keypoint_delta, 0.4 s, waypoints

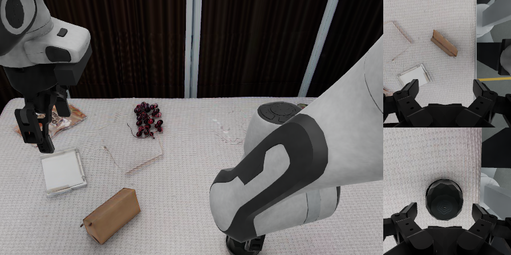R 140 650 368, 0 100 -1, -5 -1 -100, 85. L -226 417 419, 2 100 -2, -3 -2 -100, 85. Camera 735, 2 69 72, 100 -3 0

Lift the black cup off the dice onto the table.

R500537501499499502499500502
